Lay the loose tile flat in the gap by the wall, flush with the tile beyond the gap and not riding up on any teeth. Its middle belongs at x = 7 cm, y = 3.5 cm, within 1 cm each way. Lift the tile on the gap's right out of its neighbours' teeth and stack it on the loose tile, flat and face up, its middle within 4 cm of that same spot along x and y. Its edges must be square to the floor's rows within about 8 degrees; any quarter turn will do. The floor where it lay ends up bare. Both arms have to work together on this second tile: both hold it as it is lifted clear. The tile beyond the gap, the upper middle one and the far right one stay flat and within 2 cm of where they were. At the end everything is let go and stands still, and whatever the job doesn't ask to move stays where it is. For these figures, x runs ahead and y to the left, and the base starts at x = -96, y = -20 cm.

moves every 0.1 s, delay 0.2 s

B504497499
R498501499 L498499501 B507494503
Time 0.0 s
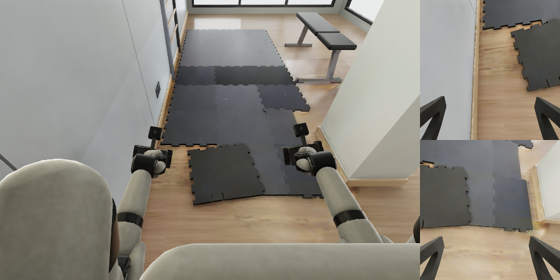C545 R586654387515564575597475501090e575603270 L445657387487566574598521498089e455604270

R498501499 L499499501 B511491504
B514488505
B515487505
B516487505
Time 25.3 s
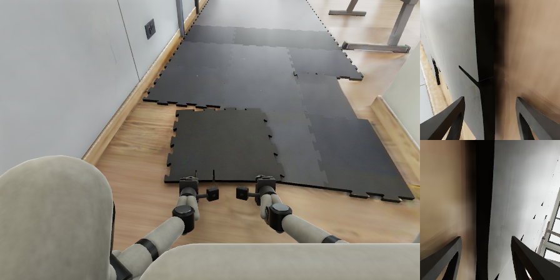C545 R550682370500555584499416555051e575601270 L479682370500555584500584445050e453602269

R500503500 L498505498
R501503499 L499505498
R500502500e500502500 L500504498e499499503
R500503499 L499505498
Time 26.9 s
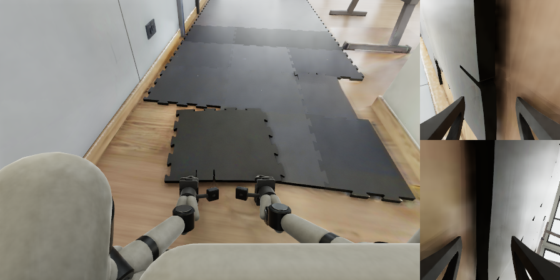C545 R549682371500554584500416554051e575601271 L479682370500554584499584446050e453602271

R500503499 L500506496
R500503499 L500506496
R500503499 L500506496
R501503498 L500506496
R501503499 L500506496
R500503499 L500506496
R500503499 L500506496
R500503499 L500506496
R500488497499500500523 L501504496
R501473496499500500523 L501501495
R500467497501500500514 L501499495
R508469496 L500497496
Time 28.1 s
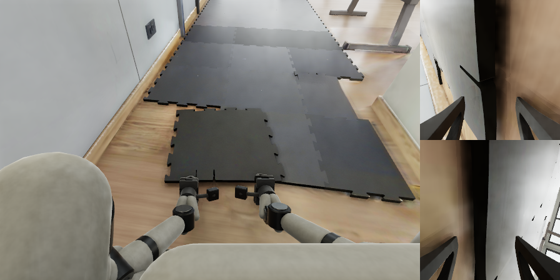C545 R547677370498554584501416554072e578600270 L480682370500554584500584446050e453602270

R505468495 L499495498
R502467496 L499494499501500500500
R503481499 L500496502e501504494
R503495500e504501496 L499499503e504505495
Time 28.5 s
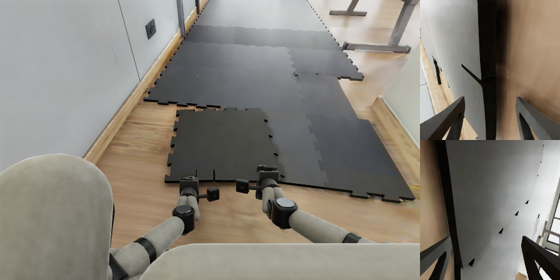C545 R548663369499554584501416554073e587596266 L480681369501555584500584445050e451602268

R501503499e499504496 L499500505
R501502499 L503497508
L502496511502500500500
R500498502 L499496514
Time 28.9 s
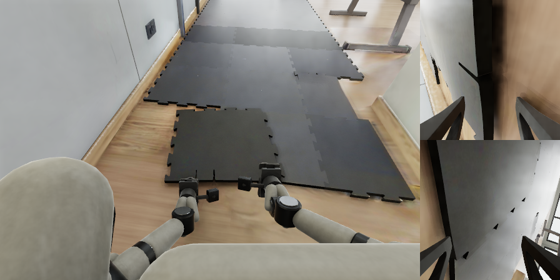C545 R549663368500555583500417555073e589595265 L480682369501556583500583444050e452602268

R499499501 L499496515503500501500
L501494516504501500500
L501494516504500500500
L500494516504500500500e511503505
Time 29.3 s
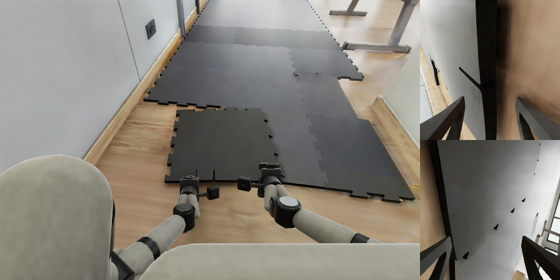C545 R549663368500555584500416555073e589595265 L480682372501555583500583445050e455603270

L501494516504500500500e512503505
L501497513
L503497510
L502493510503500500500
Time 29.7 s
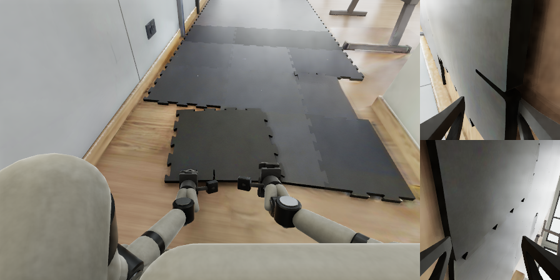C545 R549663368500555584500416555073e589595265 L479681377500553585499585447050e458603272

L500491511504500500500
L499490512504500500500
L500482510506500500500
L500473508508500501500e494506487
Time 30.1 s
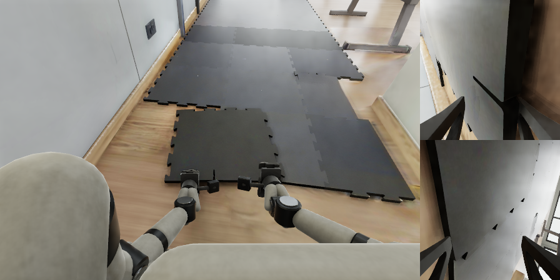C545 R549663368500554584500416554073e589595265 L480681378500553585500585447050e459603273

L501468507510501500500e492507483
L500463510511501500500
R500500500 L500500500500500500500 B500500500
L500500500500500500500
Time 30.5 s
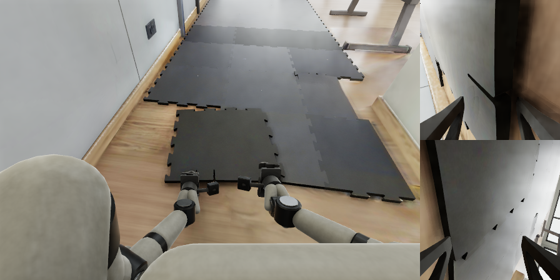C545 R549663368500554584500416554073e589595265 L480679377501551586500586449053e458603271

L502496503
L502485508504500499500
L499495504
L498496503
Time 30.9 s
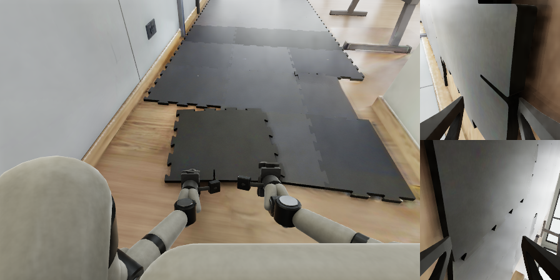C545 R549662368500554584500416554073e589595265 L481679376501551586501586449052e457603270

L499496504
L500496504
L500497503
L500497503
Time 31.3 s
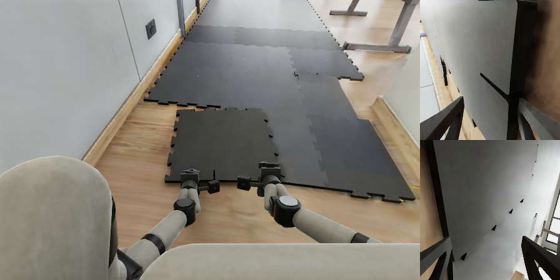C545 R549662368500554584500416554073e589595265 L481679376501551586501586449052e457603270

L500493505503500500500
L499489506504500501500
L499486508504500501500
L499483510505499500500
R499502500 L500482511506499500500
R499502500 L500480512506500500500
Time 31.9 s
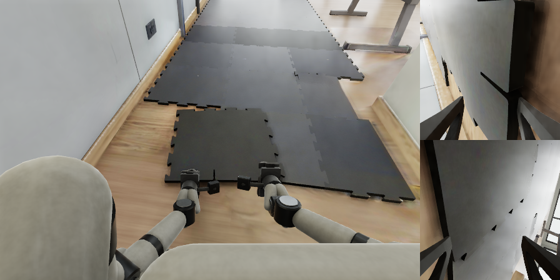C545 R549662368500554584500416554073e589595265 L480678376501550586500586450052e456603269

L500478514507500500500e502504496
R501502499 L499476515507500500500e503504496
L499475517507499500500
R500502500 L500474518508500501500
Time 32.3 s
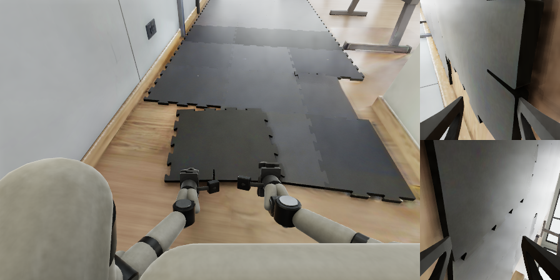C545 R549662368500554584500416554073e589595265 L480676376501548588500588452053e456604268

L500466518510500501500
R500502499 L500458518512500500500
L501461517511500500500
L499481506505500501500
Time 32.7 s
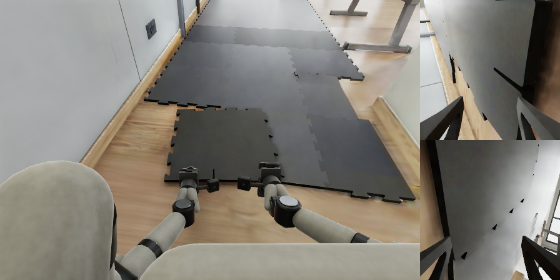C545 R549662368500554584500416554073e589595265 L481667380501541591500591459053e455604267

L497497495501499501500
L497498494501500501500e501506488
L499496497e503506489
L498501496500499500500
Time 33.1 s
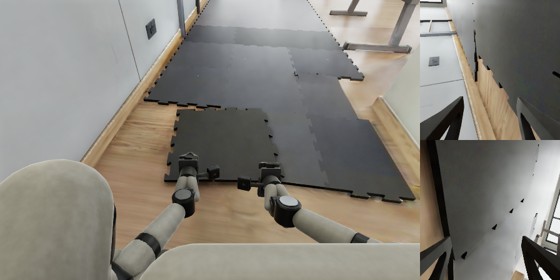C545 R549662368500554584500416554073e589595265 L480658383501533594499594467052e454604266

L501503496
L500502497500500500500
L500500498
L499500498501500501500
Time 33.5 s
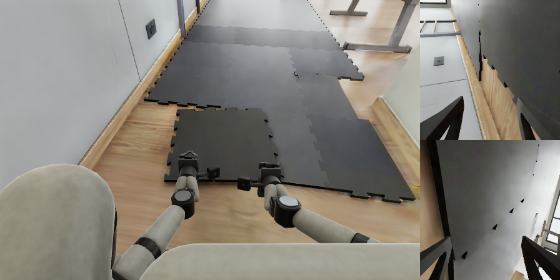C545 R549663368500554584500416554073e589595265 L480656383501532595500595468052e454605264

L499500498
L499501497501500500500
L499502497e505505493
L498504497e505505494
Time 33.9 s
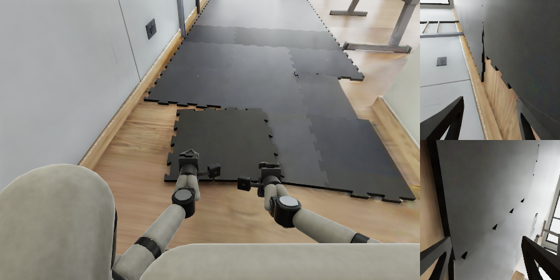C545 R549663368500554584500416554073e589595265 L481654383501530595500595470052e454605264

L498507496
L502505498
L502505498
L502505497
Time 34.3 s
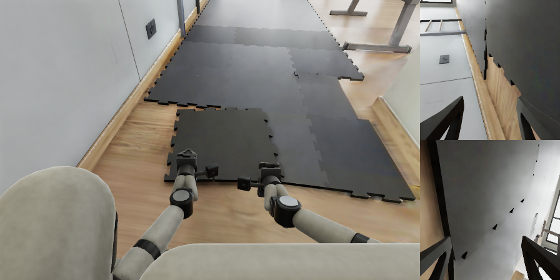C545 R549663368500554584500416554073e589595265 L479654383500529596499596471052e455606263

L501505497
L500505498
L500502500
hold
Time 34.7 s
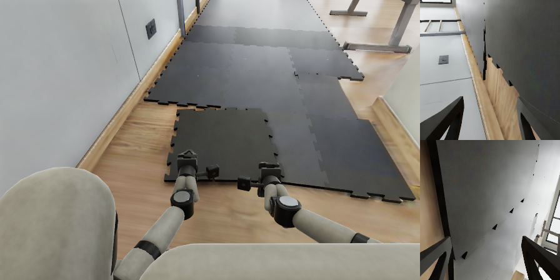C545 R549663368500554584500416554073e589595265 L480655382501529596500596471052e455606262

hold
hold
L499509495495500500500
L499518490491500500500
L498522487489500500500
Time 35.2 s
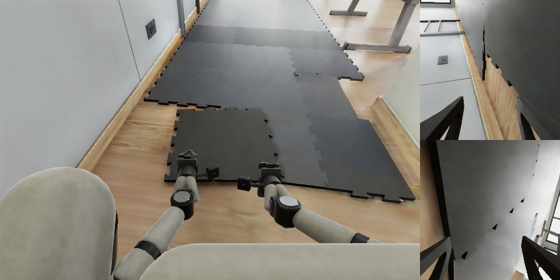C545 R549663368500554584500416554073e589595265 L480656382501532595500595468052e455606262

L498525484488500501500
L498524484489500500500
L498523485489500500500
L497524485489500500500
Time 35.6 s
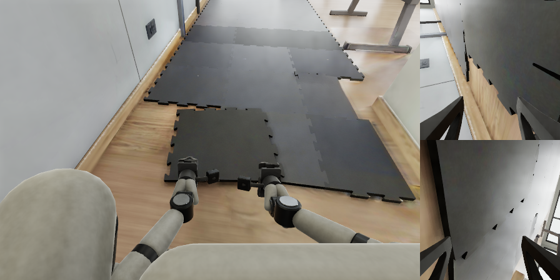C545 R549663368500554584500416554073e589595265 L480663378501545589499589455052e453606260

L498523484489500500500
L498522488493499499500
L499520493497499499500
L499519495
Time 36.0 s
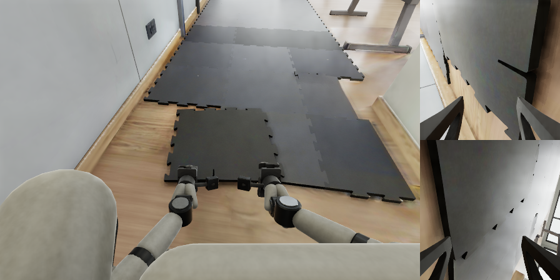C545 R549663368500554584500416554073e589595265 L479673372501557582498582443052e453606260

Re500501500 L502508499e501500506
L500506501
Re500501500 L499502502e497498507
L498504500
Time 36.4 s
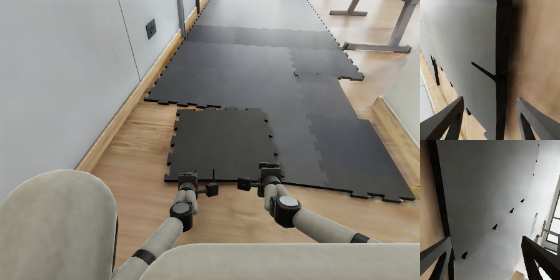C545 R549663368500554584500416554073e589595265 L479677371501558581499581442052e454606261

Re500501500 Le497498506
L498503502
L499503503502500500500
Re500501500 L498502502e500499505
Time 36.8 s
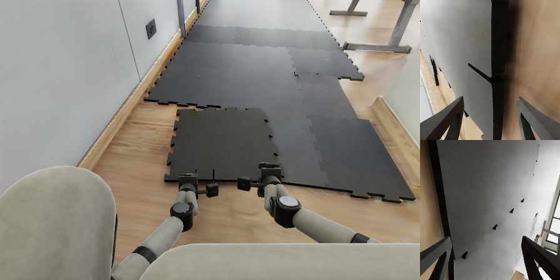C545 R549663368500554584500416554073e589595265 L479679370501558581499581442052e453605263

L500502502
L500501504503500500500
Re500501500 L498502502e500499506
L501502502
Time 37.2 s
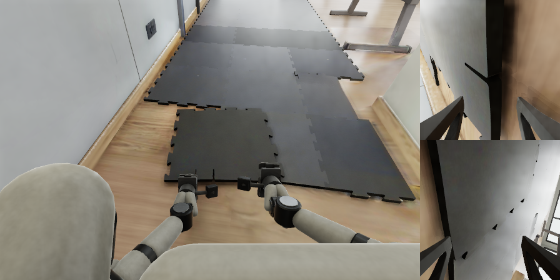C545 R549663368500554584500416554073e589595265 L478681371501557582499582443052e453604265

L500501504
Re500501500 L498501503e501499506
L500501503503499499500
L499502504503499500500
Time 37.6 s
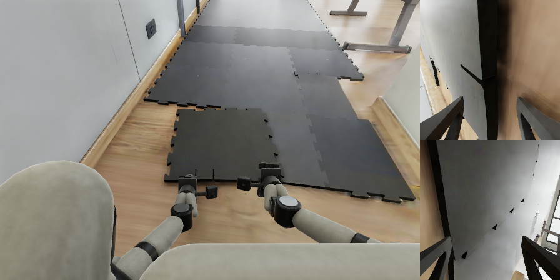C545 R549663368500554584500416554073e589595265 L478682371501557582498582443052e454604266

L501502502
hold
hold
hold
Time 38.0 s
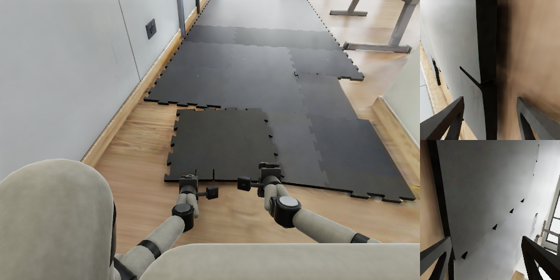C545 R549663368500554584500416554073e589595265 L479682372500556583499583444052e455604268

hold
R499501503 L499500504
R497501505 L499500508502500500500
R499501504 L499500511
R498499503 L499501511
R500499503 L499501511502500500500
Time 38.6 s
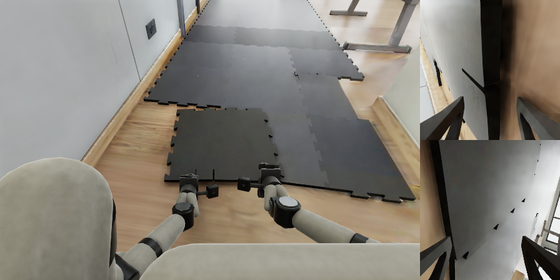C545 R549663368500555584500416555073e588596265 L479682374501554584499584446052e457603270

R500499503 L499500511
R500499502 L499501510
R500499503 L499500510501500500500e511501507
R500500502 L499498508e509503502
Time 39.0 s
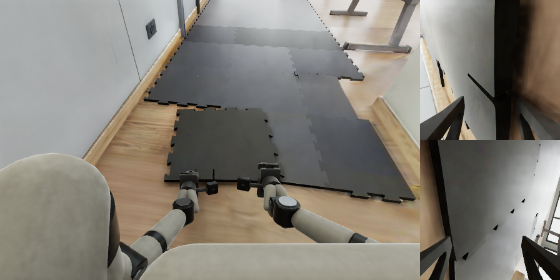C545 R549663368500555584500416555073e588596266 L479682379501552585498585448051e460603274

L501497505502500500500
L502497504
L501496505
L500492504502500499500
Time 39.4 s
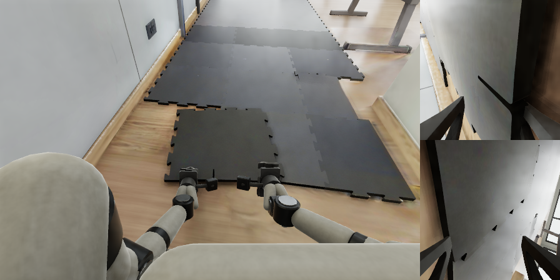C545 R549663369500554584500416554073e588596266 L479681381501551586498586449051e461603274

L500488503504500500500
L500483504505499500500
L499479507506499500500e497506489
L499475509507500500500e497505490
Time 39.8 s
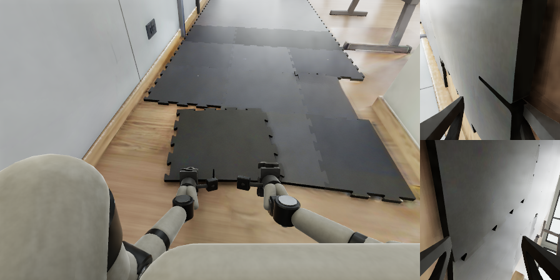C545 R549663369500554584500416554073e588596266 L479680380501551586499586449052e461604272

L500473511507500500500
L500467514509500500500
L501461515511501500500
L501458516511500500500
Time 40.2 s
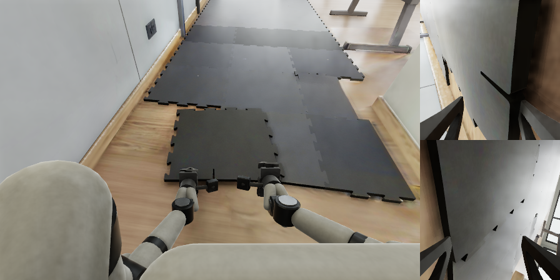C545 R549663369500554584500416554073e588596266 L479677378501549587499587451053e459605268

L501458516511500500500
L502464516510500500500
L502465516510500500500
L502464516510500500500
